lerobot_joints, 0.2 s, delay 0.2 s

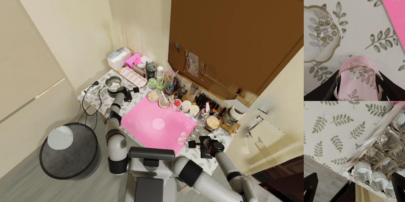R joints -98 117 -116 -138 -15 13 -64, 160 -313 184, -1 1 -100, 100 1 -1, 90. L joints -46 15 -30 -42 -25 24 -66, 595 227 33, 9 -18 -98, -92 -40 -1, 41. Camera -189 -3 1305, 52 3 -85, 7 -100 1
{"right_j1.pos": -98.2, "right_j2.pos": 116.7, "right_j3.pos": -115.7, "right_j4.pos": -138.0, "right_j5.pos": -15.0, "right_j6.pos": 13.4, "right_j7.pos": -64.5, "right_grip.pos": 100, "left_j1.pos": -46.1, "left_j2.pos": 14.7, "left_j3.pos": -29.6, "left_j4.pos": -41.7, "left_j5.pos": -25.2, "left_j6.pos": 23.6, "left_j7.pos": -65.9, "left_grip.pos": 46}

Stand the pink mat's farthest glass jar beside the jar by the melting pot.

{"right_j1.pos": -98.2, "right_j2.pos": 116.7, "right_j3.pos": -115.7, "right_j4.pos": -138.0, "right_j5.pos": -15.0, "right_j6.pos": 13.4, "right_j7.pos": -64.5, "right_grip.pos": 99, "left_j1.pos": -46.1, "left_j2.pos": 15.1, "left_j3.pos": -30.2, "left_j4.pos": -41.9, "left_j5.pos": -24.5, "left_j6.pos": 23.6, "left_j7.pos": -65.6, "left_grip.pos": 78}
